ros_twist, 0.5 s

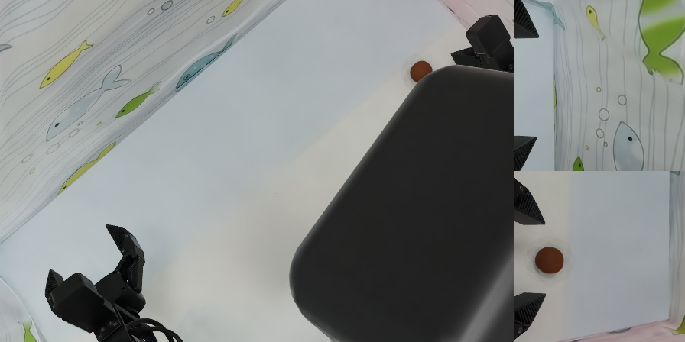R 121 -412 69, 53 -5 -84, -10 -100 0, 78. L 373 229 176, 80 -14 -58, -16 -99 1, 103. Camera 147 65 1111, 10 -11 -99, -75 -66 0

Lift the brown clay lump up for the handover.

right_twist: {linear: {x: 0.009, y: -0.001, z: -0.015}, angular: {x: 0.00, y: 0.00, z: 0.00}}
right_gripper: {position: 0.078}
left_twist: {linear: {x: 0.000, y: 0.000, z: 0.000}, angular: {x: 0.00, y: 0.00, z: 0.00}}
left_gripper: {position: 0.103}
